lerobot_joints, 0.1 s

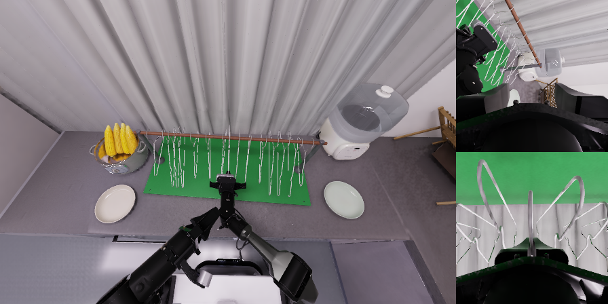R joints 48 113 -90 -76 45 95, 464 -8 166, 93 -2 -37, 3 100 3, 2. L joints -58 72 -99 18 53 86, 226 36 424, 71 -65 -28, 6 -34 94, 60. Camera 150 -9 865, 53 0 -85, 0 -100 0
{"right_j1.pos": 48.4, "right_j2.pos": 112.9, "right_j3.pos": -90.4, "right_j4.pos": -75.6, "right_j5.pos": 45.3, "right_j6.pos": 95.4, "right_grip.pos": 3, "left_j1.pos": -57.7, "left_j2.pos": 71.9, "left_j3.pos": -99.1, "left_j4.pos": 17.9, "left_j5.pos": 53.1, "left_j6.pos": 85.7, "left_grip.pos": 69}

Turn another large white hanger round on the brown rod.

{"right_j1.pos": 47.9, "right_j2.pos": 113.5, "right_j3.pos": -89.0, "right_j4.pos": -78.8, "right_j5.pos": 44.0, "right_j6.pos": 97.9, "right_grip.pos": 0, "left_j1.pos": -57.7, "left_j2.pos": 71.9, "left_j3.pos": -99.1, "left_j4.pos": 17.9, "left_j5.pos": 53.1, "left_j6.pos": 85.7, "left_grip.pos": 70}
